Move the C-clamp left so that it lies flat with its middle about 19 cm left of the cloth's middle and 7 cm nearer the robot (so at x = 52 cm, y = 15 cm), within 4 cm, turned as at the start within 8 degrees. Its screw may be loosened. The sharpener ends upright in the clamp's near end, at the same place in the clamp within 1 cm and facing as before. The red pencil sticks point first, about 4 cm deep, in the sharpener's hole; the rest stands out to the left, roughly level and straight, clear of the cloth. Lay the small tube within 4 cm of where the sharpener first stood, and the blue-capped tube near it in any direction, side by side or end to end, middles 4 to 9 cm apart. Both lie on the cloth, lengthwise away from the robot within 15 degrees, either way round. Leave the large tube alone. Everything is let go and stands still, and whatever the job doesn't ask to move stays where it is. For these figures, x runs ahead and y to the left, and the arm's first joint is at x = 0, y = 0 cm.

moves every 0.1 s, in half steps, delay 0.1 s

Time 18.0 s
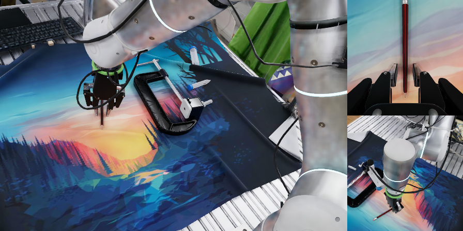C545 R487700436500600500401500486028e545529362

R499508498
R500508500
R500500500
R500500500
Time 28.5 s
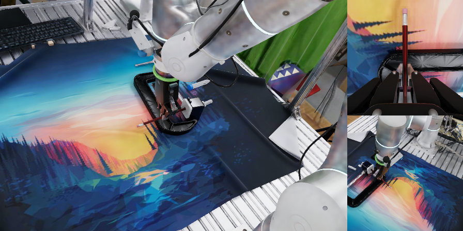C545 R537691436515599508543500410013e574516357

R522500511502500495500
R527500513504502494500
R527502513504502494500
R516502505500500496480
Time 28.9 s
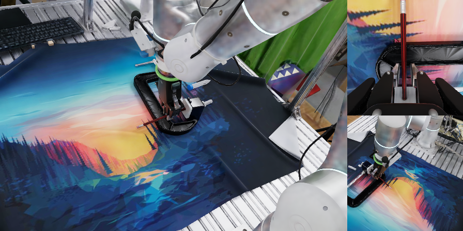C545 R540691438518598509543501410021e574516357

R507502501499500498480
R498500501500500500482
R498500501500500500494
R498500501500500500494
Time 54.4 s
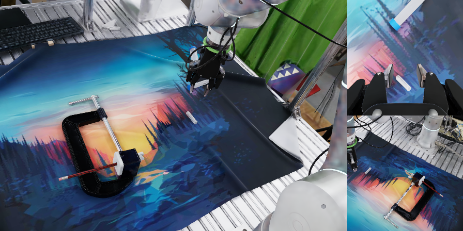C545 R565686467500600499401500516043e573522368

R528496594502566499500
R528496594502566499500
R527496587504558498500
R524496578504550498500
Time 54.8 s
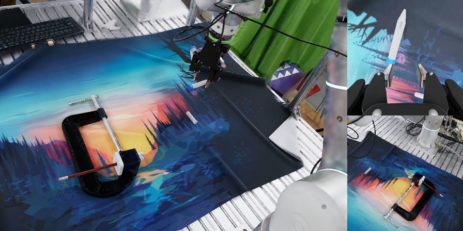C545 R569686482499600498421500561043e568529377

R517496554502534499500
R516496539501520497500
R509496522502510499500
R508498512
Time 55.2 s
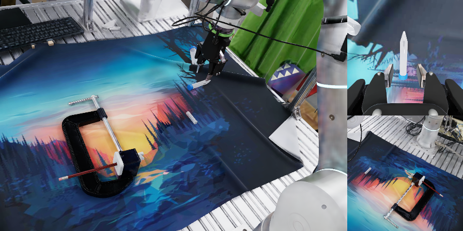C545 R571686490500600499437501578043e566534382

R506498504
R506498504
R505498502
R505500502
R506498504
R506498504
R505500502
R505500502
R507500501
R505498502
R505498502
R505498502
R505498502
R505498502
R505498502
R505500502
R503500501
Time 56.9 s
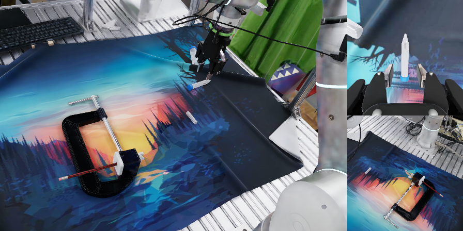C545 R572686491500600500437500578043e565534382

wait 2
R503516501
R503534501
R503558496
R503572492
R500562491
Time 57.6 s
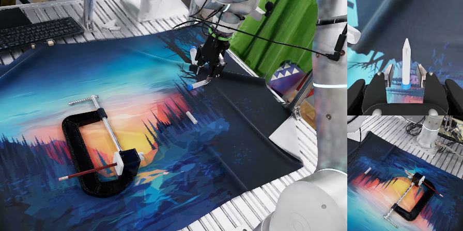C545 R572692493500600501438499578043e564537385

R497546490
R495522496499500498460
R496510497500500500460
R495504498500498500461
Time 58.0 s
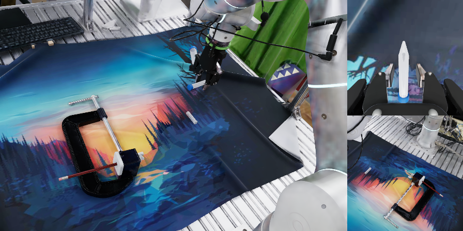C545 R573699492500600500438500578031e563540388

R496502497498498501479
R496502497498500501485
R497502499500500500485
R495504498500500500485
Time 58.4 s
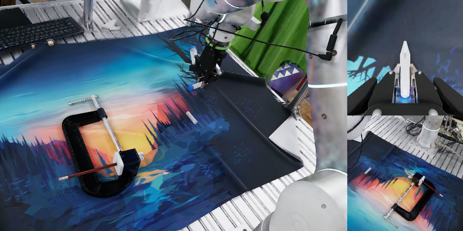C545 R573699492500600500438500578016e563540388

R495504498
R495502498
R494502496
R494502496
R495502498
R495502498
R495502498
R495502498
R495502498
R496502497
R496502497
R496502497
R496502497
R496502497
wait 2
R499488498
R499474498
R500452496500494500490
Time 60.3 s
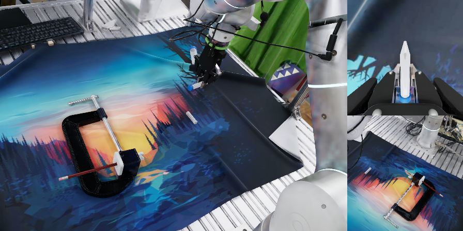C545 R572699491500600499438501578016e563540387

R501434497502486499490
R501448484503468501490
R501470466501452502490
R504490442499442503490
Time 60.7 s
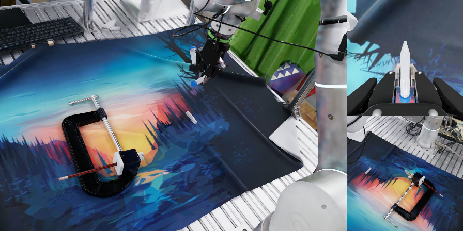C545 R572690488501600500424501565016e566534382

R505496435501434502490
R504496428500432500490
R502498425498432501490
R502498425498432501490
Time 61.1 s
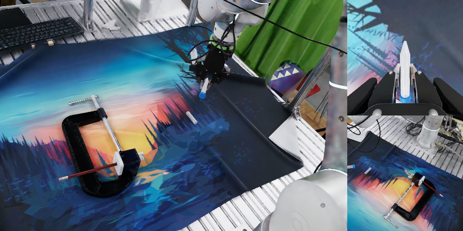C545 R573690477501600500402501519016e572527375

R507498429498432501490
R504498428498434501490
R503496431500434500490
R502504443501448502490
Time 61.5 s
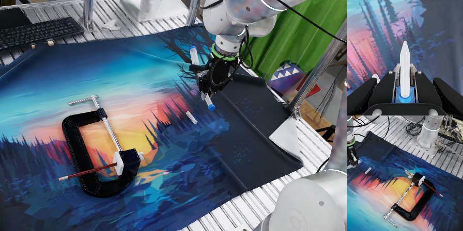C545 R573690464501600500406501467016e577522369

R503514453499462503490
R506532472498480501490
R505544488
R504542495
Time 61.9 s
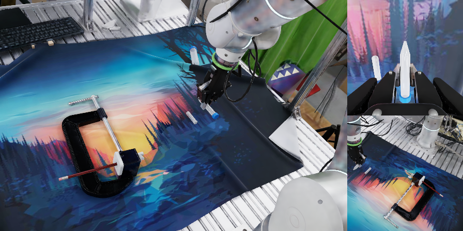C545 R573694457500600500416500446016e580520367

R506534495
R506516499500500500520
R505506502500498500520
R504500503500500500520
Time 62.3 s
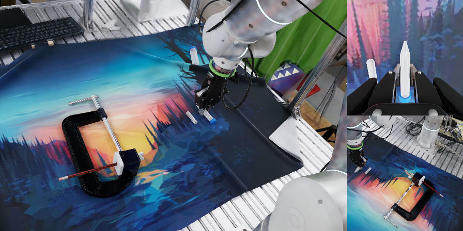C545 R573699456500600500417500445021e579523370

R505500504502502499508
R505498504
R505498502
R506498504
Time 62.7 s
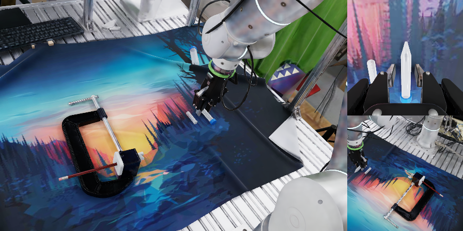C545 R572700456500600500416500445036e579523370

R507496505
R505496506
R505496506
R507496505
R507496505
R507496505
R506496508
R506496508
R505496506
R505496504
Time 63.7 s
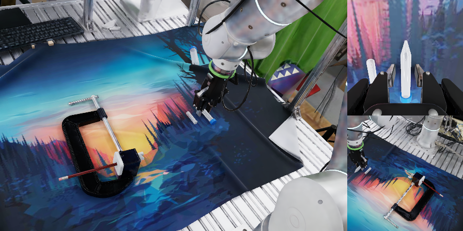C545 R573700456500600500416500445036e579522370

R505496504
R505498504
R502498504
R502498504
R504498503
R502498504
R502498504
R504498503
R504498503
R502498504
R502482504
R504468503
R502430508500500500535
R500400509500500500535
R497380520505500502533
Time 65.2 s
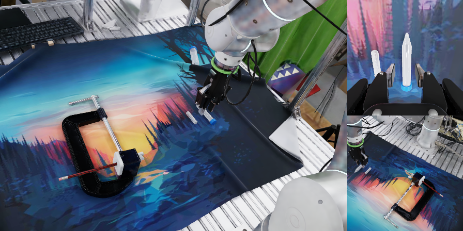C545 R574693454501600497417499445045e581519365

R497376521508500503518
R501406515
R500434513
R502468508
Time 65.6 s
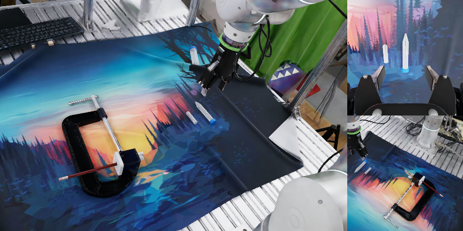C545 R573673456500600500417500444070e585513353

R503488505
R504496503
R505498502
R504498503
